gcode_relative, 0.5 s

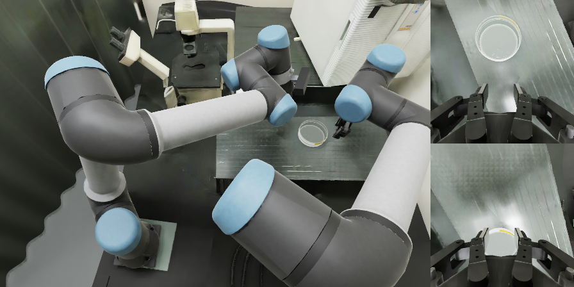R 336 -371 243, 0 -1 -100, -94 35 0, 40. L 396 -209 235, -12 -30 -95, -94 35 1, 40. Camera -156 -8 953, 51 4 -86, 5 -100 -1

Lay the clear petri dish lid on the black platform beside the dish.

T1 G91 G1 X0.2 Y-0.8 Z-1.7 A0.0 B-0.2 C-0.6 S40.0
T2 G91 G1 X0.8 Y-4.4 Z-2.2 A-0.2 B0.2 C-0.5 S39.8
